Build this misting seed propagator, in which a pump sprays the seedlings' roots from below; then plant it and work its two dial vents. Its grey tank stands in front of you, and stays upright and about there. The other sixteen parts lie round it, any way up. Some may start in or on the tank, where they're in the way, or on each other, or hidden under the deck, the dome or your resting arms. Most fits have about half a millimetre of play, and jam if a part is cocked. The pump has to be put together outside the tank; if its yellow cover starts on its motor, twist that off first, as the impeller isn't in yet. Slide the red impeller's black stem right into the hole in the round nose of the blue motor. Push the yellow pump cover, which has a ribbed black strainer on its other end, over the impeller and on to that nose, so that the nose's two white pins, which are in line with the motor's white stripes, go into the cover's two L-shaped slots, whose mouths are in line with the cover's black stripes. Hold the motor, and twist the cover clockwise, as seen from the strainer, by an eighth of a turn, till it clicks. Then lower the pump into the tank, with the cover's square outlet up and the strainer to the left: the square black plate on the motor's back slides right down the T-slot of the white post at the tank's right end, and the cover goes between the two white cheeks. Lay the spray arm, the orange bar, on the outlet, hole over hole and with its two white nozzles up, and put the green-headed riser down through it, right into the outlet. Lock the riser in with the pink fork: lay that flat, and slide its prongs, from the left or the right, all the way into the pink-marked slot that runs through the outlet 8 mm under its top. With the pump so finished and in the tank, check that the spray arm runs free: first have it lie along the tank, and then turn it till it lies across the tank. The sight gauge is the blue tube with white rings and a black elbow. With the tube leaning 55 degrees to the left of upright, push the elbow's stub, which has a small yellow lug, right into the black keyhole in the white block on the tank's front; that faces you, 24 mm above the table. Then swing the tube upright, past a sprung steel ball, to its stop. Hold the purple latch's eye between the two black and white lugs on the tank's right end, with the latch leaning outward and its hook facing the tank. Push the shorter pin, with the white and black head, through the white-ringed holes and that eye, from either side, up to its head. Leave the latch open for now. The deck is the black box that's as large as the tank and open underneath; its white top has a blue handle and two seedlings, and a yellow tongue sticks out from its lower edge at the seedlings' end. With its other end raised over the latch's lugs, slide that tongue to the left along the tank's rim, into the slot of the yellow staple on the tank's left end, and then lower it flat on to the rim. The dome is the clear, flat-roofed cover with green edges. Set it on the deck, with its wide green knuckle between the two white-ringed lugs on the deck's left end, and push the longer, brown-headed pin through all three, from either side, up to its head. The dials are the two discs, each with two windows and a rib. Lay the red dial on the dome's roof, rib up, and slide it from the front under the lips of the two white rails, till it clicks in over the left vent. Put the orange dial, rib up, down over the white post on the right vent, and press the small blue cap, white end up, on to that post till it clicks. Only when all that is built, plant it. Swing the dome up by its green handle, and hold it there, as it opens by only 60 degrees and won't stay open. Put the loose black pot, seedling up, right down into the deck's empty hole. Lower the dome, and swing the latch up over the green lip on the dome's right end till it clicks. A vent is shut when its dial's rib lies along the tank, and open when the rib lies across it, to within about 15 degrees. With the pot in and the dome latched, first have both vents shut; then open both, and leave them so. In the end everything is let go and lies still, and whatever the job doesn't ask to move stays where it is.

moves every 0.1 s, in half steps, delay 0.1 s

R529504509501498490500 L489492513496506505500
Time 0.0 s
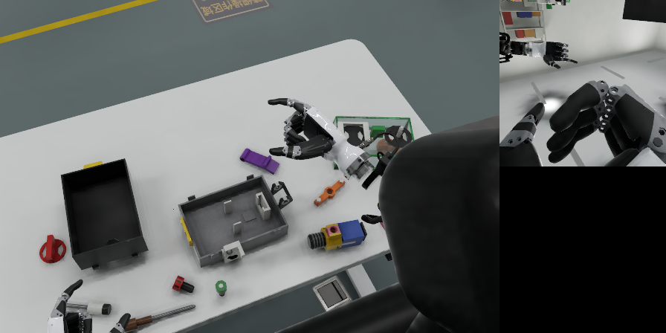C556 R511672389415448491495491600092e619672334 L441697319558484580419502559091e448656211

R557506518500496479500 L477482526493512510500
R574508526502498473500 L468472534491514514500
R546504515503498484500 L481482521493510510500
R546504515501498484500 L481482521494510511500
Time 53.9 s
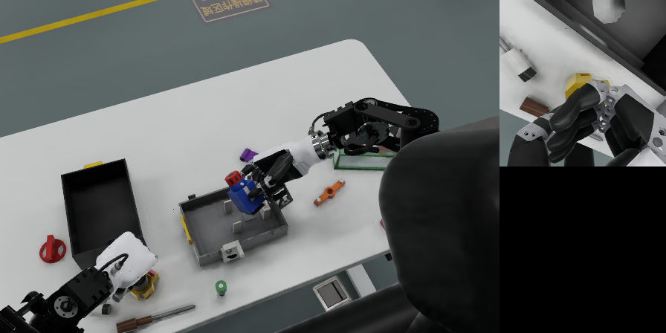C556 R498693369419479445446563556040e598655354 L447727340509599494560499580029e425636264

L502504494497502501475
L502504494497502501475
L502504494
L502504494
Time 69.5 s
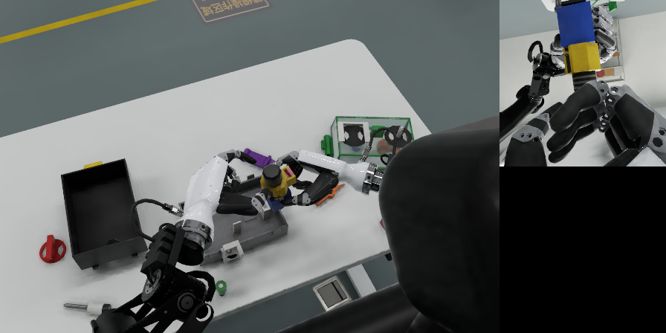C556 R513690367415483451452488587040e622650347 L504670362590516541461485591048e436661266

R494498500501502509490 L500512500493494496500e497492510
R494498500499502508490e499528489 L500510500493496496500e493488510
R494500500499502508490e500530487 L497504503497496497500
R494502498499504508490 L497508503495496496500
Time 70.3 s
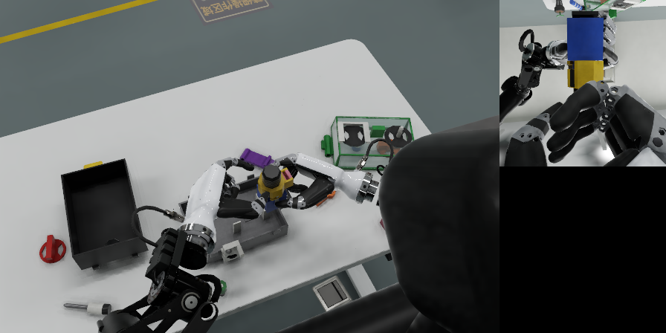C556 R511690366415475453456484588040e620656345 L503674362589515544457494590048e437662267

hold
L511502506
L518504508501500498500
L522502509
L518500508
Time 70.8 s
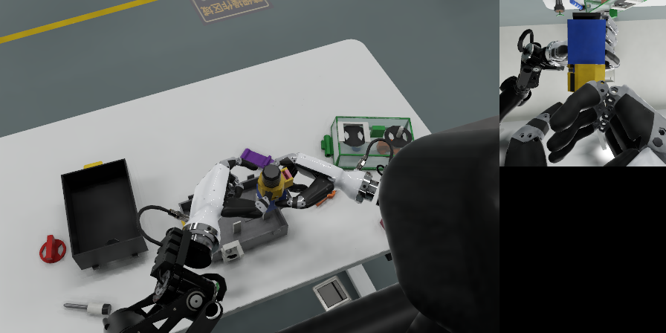C556 R511690367415475453456483588040e620656345 L506675363589514544457494590048e438663268

L515498507501500498500
L511498506
L511500506
L511500506503500499500
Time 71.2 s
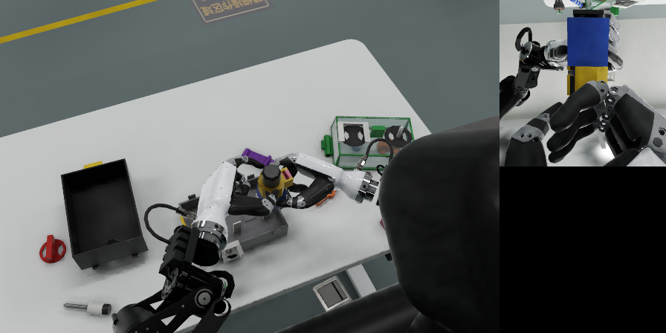C556 R511690367415475453456483588040e620656345 L508675364589513544456495590048e439664270

L511500506
L507500504501502498460e499494510
L505500504500502500460e497492510
L499496504501500503471
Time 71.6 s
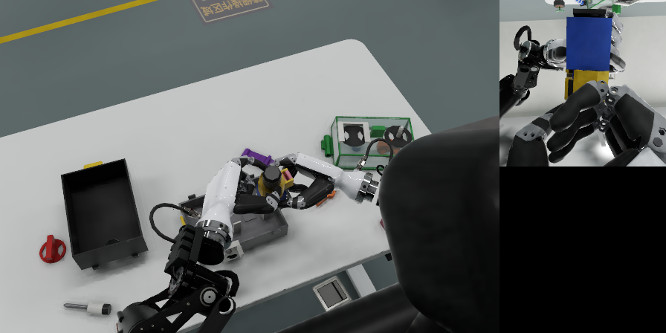C556 R511690366416475453456483588040e620656345 L510676365589512543457495590030e440664272

L500496500502500501474
L500498500502500501474
L500498500502500501474
hold
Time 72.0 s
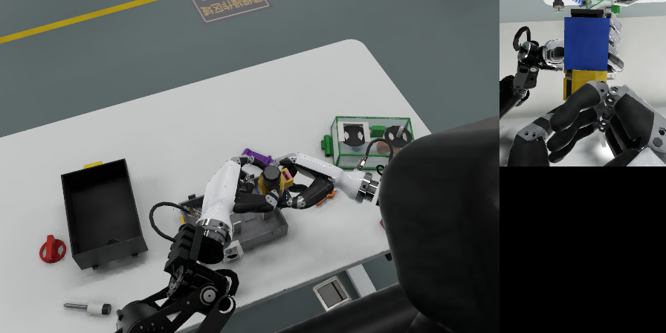C556 R511690366416475453456483588040e620656345 L509676365589512544457494590030e440664272

hold
R499500502500500500530
R501500503500500500530
R501500503500500500522
R501498498500498500506
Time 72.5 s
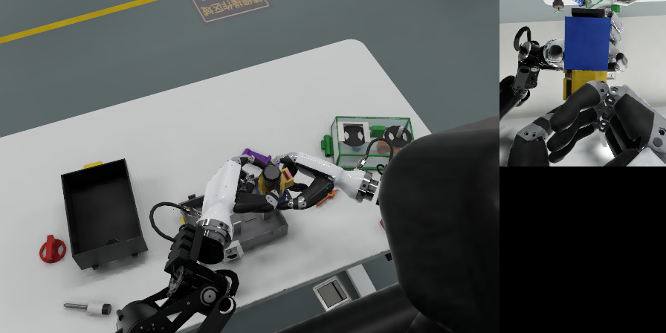C556 R511690367415475453456483588059e621656345 L510675365589512543457494590030e440664272

R516488503
R529480509
R532480512e528490486
R519488506e519502485
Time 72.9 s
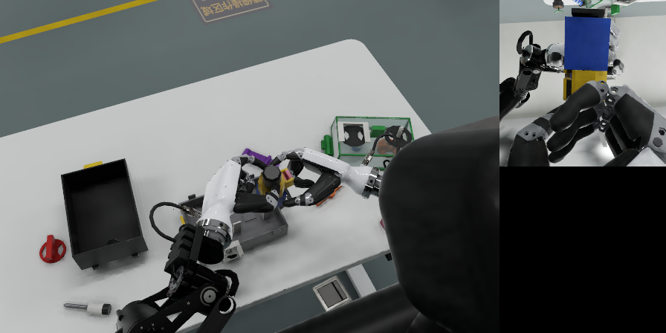C556 R515687369416475452456483588060e623654344 L510675365589512543457494590030e440664272

R515492505
R514490502
R516490503
R514490502
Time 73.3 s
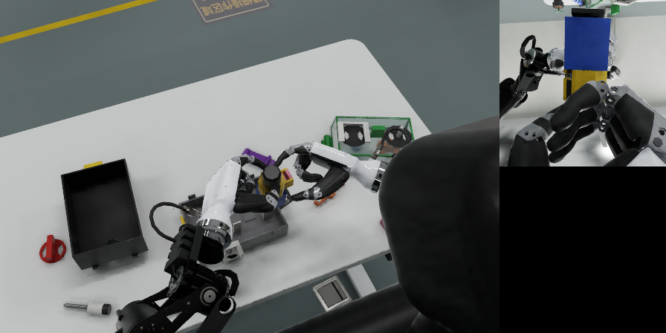C556 R518685370415475453456483588060e626653343 L510675365589512544457494590030e440664272

R512490502
R512490502e513504487
R512490502e513506485
R510496501
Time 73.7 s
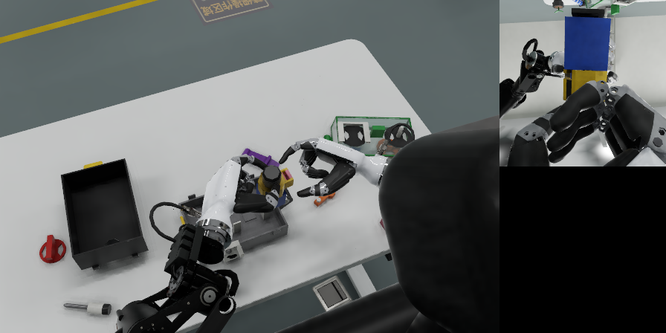C556 R520684371416475453456483588060e628653342 L510675365589512544457494590030e440664272

hold
hold
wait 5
R501476496514506502500 L501500498492512499490
R503454490527514502500 L501500496484522497490
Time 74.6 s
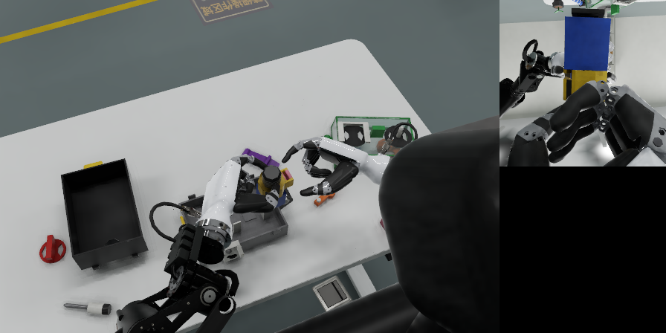C556 R521682370415476453457479588060e630652340 L510676364591513540460497592030e439662272

R506452489532516504480 L496498499484526499490
R506460489530514503480 L496500499485526500490
R505478491530516503489 L494498500485526500490e477452518
R506488489530516503500e509522478 L496498501484526499490e482452524
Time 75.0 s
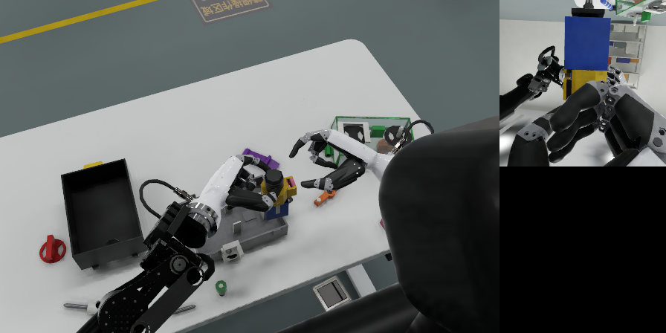C556 R522674369411484458467460585044e633650338 L511676363597514522477509597030e436657273

R506500487528516503500e508532475 L492494504485526500490
R505498491528516505500 L495494503486526498490
R506502489528516505500 L496496501486526498490
R504502489530516505500 L499496502484526497490
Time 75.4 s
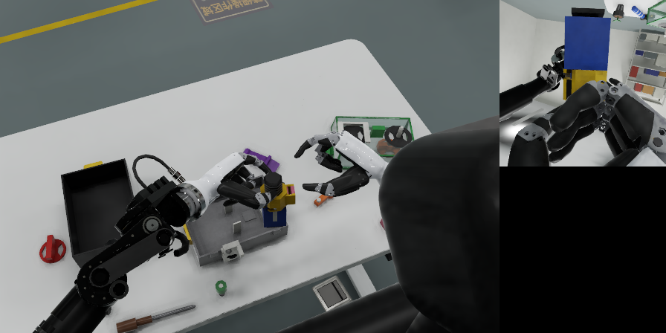C556 R523673366407492465477438575044e634657332 L510677362599514499498522598030e434650278

R505504491528518505500 L503496503490514499490
R508508496526518504500 L503494505
R508522496528518505500 L504496499
R508530496525518506500e466582405 L504498499
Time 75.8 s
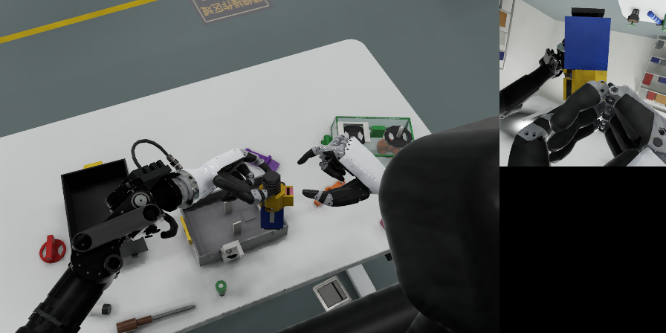C556 R524674363404497474486421560044e633670320 L510676362599514492504526596029e435648281

R506526500513512504500
R506522502508508502500
R502518501510508501500e472532455 Le497488503
R502520501508508502500e471532453 Le495488503
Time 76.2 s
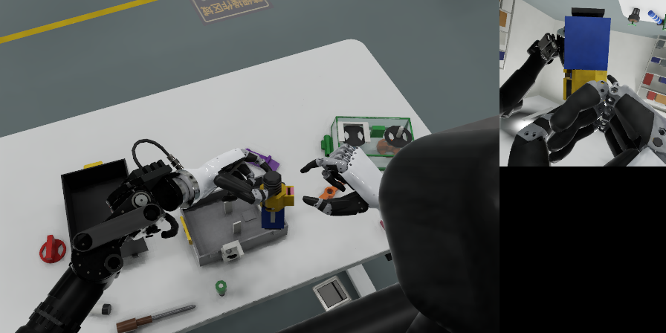C556 R525679362402498480491415552044e628679309 L511677362599513491505527596029e435648282

R502516501504506501500 L495496503
R502514501504504501500
R502512501506504502500e474520469 L499504497
R502512501506504502500e471520465
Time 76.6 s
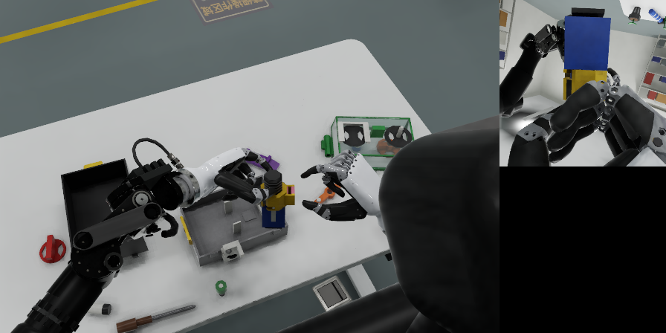C556 R525681362402498482493413548044e623683303 L510676362599513492504526596029e435647282

R502514501504506501500
R501510503
R501504503
Re489506488
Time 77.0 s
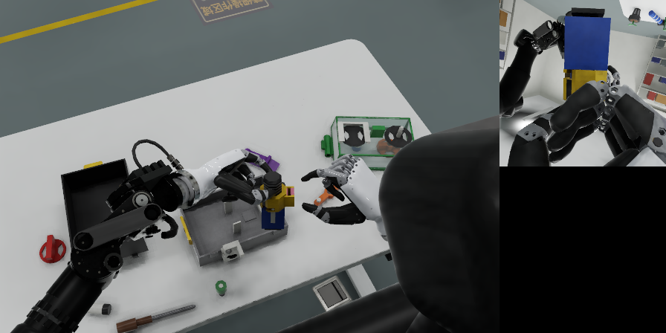C556 R525683362401498484494412547044e620686299 L510676362599513492504526596029e435647282

Re489506488
hold
hold
hold
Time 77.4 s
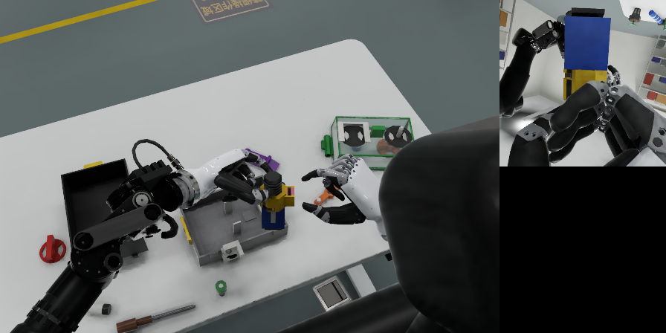C556 R525683362401498484495412547044e619686298 L510676362599513492504526596029e435647282

hold
R489500496501500503500
R479500493
R477498493503500503500
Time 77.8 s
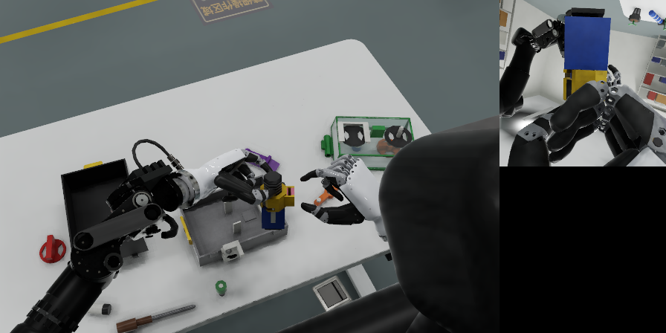C556 R523683362401497485495411546044e617687298 L510676362599513492504526596029e435647282

R480498496e473512491
R485500495501500503500e478510491
R488498498
R489500496501500503500
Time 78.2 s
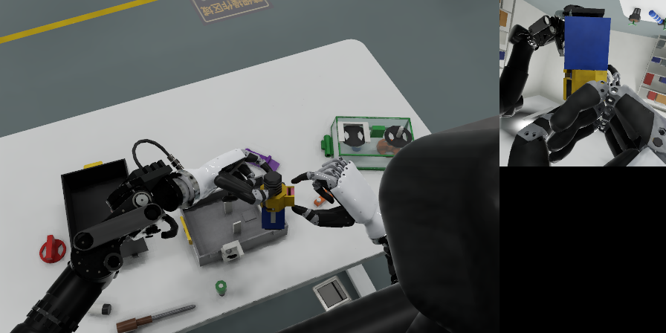C556 R520683361401496485497411545044e614689297 L510676362599513492504526596029e435647282

R485498495
R489500496501500503460
R492500498501500503460
R497500501500500500481
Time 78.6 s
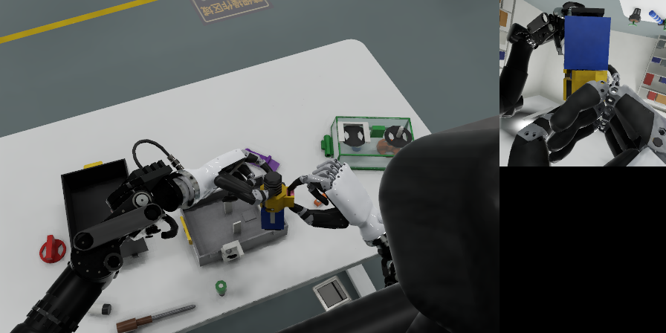C556 R518683360401495484498410544023e612690296 L510676362599513492504527596030e435647282

R500500500500500500481
R500500500500500500481
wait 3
L500500500500500500529
L499502497500500500529
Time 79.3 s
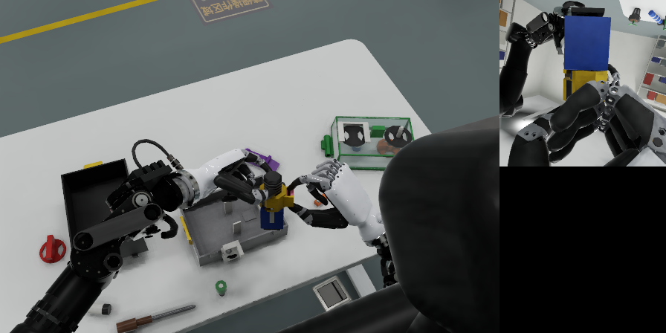C556 R518683360401494484498410544023e611690296 L510676362599513492504526596030e435646282

L499502497500500500521
R500498500500500500483 L496504499499500502506
R500498500500500500483 L497480503
R500498500500500500483 L500456506
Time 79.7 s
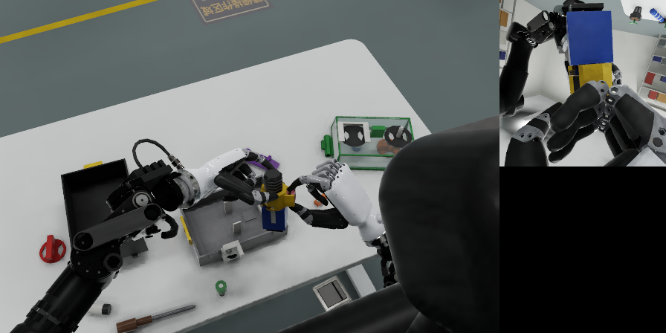C556 R518683360401495485498411545021e611690296 L510675362599513492504527596049e434645282

L503440509
L504440508
L501464504
L497488501e495480503
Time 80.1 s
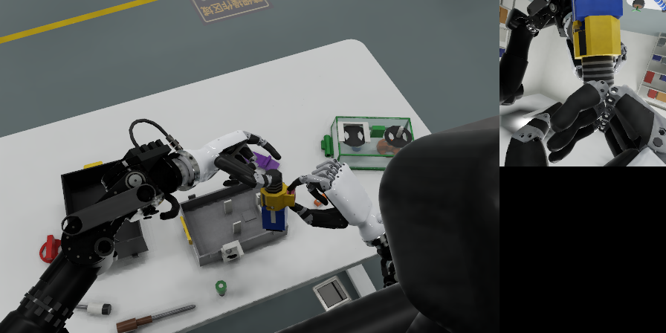C556 R518683360401495485498410545021e611690296 L511664364599513492505526596049e434642284

L496504499e496486499
L495500503
hold
hold
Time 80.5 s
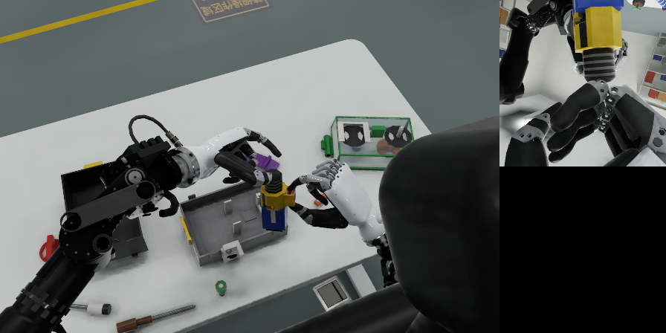C556 R518683360401495485498411545021e611690296 L511664364599513492505526596049e434639284

hold
Re501500504
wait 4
L471504493502494501500
L444510486503490503500
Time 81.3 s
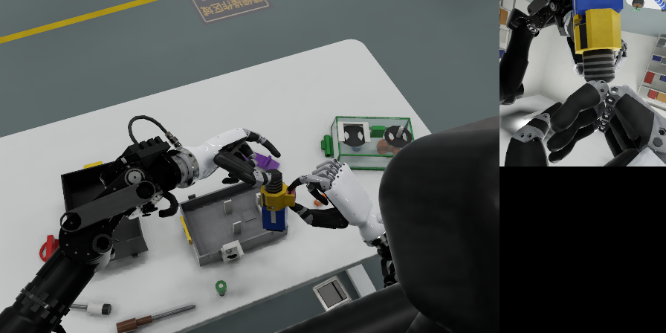C556 R518683360401495485498411545021e611690296 L510664363599514492504526596049e433639283

L426514482503486505500
L451510488503490503500
L449510488503490503500
L440510485503490503500
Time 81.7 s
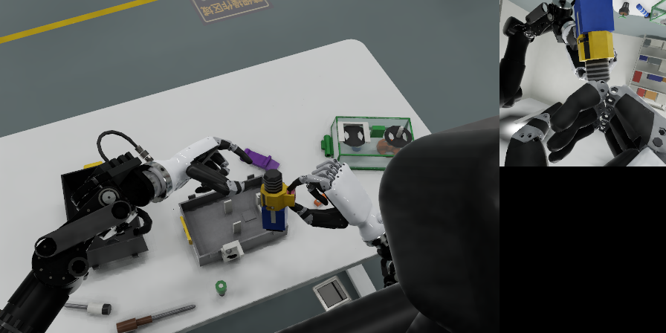C556 R518683360401495485498410545021e611690296 L498666361599517500496523597049e428638274

L425514484505486504500
L452510487503490503500
L450512486501490503500
L440510485503490503500
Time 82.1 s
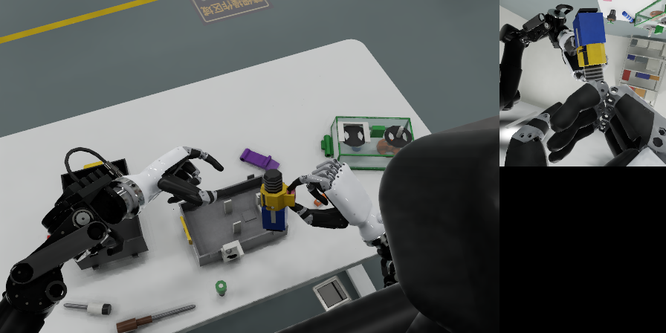C556 R518683360401495485498411545021e611690296 L487668358598519508489520597049e426637266

L426516482503486505500
L452512487501490503500
L452512487503492503500
L442510483505490504500
